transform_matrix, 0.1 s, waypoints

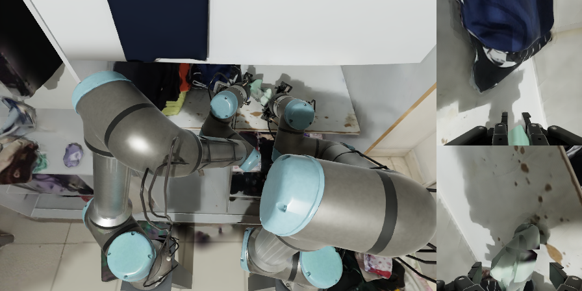R 564 -161 95, 74 9 -67, -62 45 -64, 88. L 636 -83 84, 77 -34 -54, 48 -26 84, 22. Camera -87 20 842, 51 1 -86, 3 -100 0
right matrix: -0.246 -0.625 0.741 0.564 -0.887 0.453 0.087 -0.161 -0.390 -0.636 -0.666 0.095; gripper: 0.088
left matrix: 0.423 0.476 0.771 0.636 0.905 -0.258 -0.337 -0.083 0.038 0.841 -0.540 0.084; gripper: 0.022

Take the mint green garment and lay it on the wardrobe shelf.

right matrix: -0.247 -0.630 0.736 0.560 -0.886 0.454 0.091 -0.162 -0.392 -0.630 -0.671 0.097
left matrix: 0.428 0.480 0.766 0.636 0.903 -0.260 -0.341 -0.082 0.035 0.838 -0.545 0.083; gripper: 0.000
